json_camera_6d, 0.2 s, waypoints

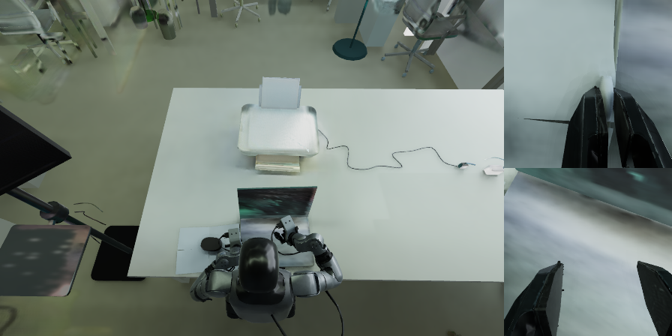R 131 286 1128, -39 -5 92, 88 -32 36, 55. L -63 341 1165, 1 -11 99, 98 -18 -3, 9. Camera 1204, -1 -51 -86
{"right": {"position": [0.131, 0.286, 1.128], "rotation": [-0.280, -0.945, -0.168, 0.876, -0.323, 0.357], "gripper": 0.055}, "left": {"position": [-0.063, 0.341, 1.165], "rotation": [-0.185, -0.977, -0.109, 0.983, -0.182, -0.034], "gripper": 0.009}}

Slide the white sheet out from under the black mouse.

{"right": {"position": [0.122, 0.284, 1.126], "rotation": [-0.284, -0.944, -0.168, 0.867, -0.327, 0.376], "gripper": 0.054}, "left": {"position": [-0.044, 0.332, 1.160], "rotation": [-0.215, -0.968, -0.127, 0.973, -0.202, -0.108], "gripper": 0.000}}
